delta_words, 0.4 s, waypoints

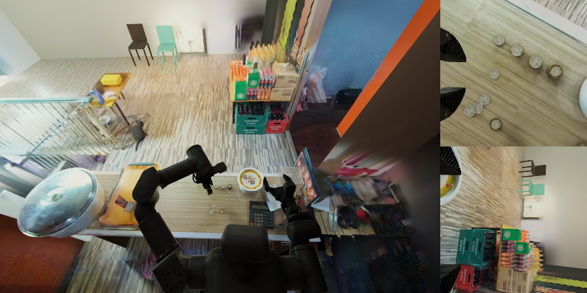R 288 930 517, -13 25 96, 99 -1 14, 105. L -101 1000 465, 3 100 3, 47 1 -88, 33. Camera 1149, -2 78 62, 100 3 0

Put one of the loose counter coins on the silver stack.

L right 4 down 4 near 3 tipnear 1 cw 4 tipleft 2
